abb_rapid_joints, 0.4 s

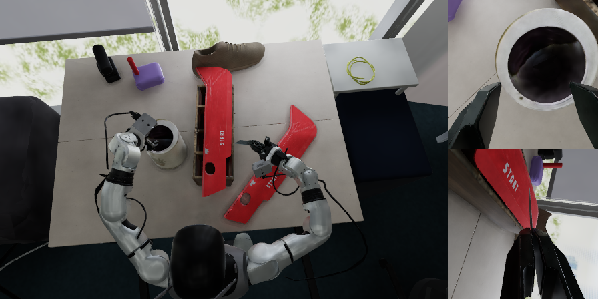R joints -54 -75 42 16 -3 -39 24, 375 -148 185, 64 67 -38, 28 26 92, 2. L joints -114 56 -83 38 -45 62 -54, 407 191 209, 48 -19 -85, -62 -76 -18, 62. Camera 47 -48 1059, 34 -1 -94, -5 -100 -1
T_ROB_R: MoveAbsJ [-53.8,-75.2,42.2,15.7,-2.7,-38.5,24.0], vmax, fine, tool0;
T_ROB_R: g_MoveTo 1.8;
T_ROB_L: MoveAbsJ [-113.6,56.0,-82.7,37.7,-45.2,61.9,-53.6], vmax, fine, tool0;
T_ROB_L: g_MoveTo 62.3;

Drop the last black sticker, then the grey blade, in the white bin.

T_ROB_R: MoveAbsJ [-66.1,-60.2,46.0,-6.4,2.9,4.8,32.7], vmax, fine, tool0;
T_ROB_R: g_MoveTo 0.0;
T_ROB_L: MoveAbsJ [-97.1,92.8,-68.6,5.8,-64.9,55.3,-30.4], vmax, fine, tool0;
T_ROB_L: g_MoveTo 63.1;
